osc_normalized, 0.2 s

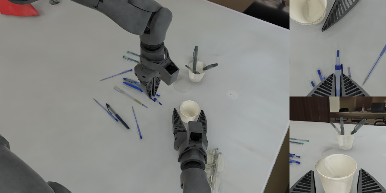R 526 -205 28, 82 48 -31, 50 -86 0, 84. L 503 -62 57, 1 1 -100, -98 20 0, 8. Camera 18 -372 825, 49 34 -81, 57 -82 0

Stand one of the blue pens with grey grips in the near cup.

[-0.001, 0.000, -0.002, 0.011, 0.001, 0.001, -0.16, -0.012, -0.089, 0.068, -0.175, -0.043, -0.017, 0.93]
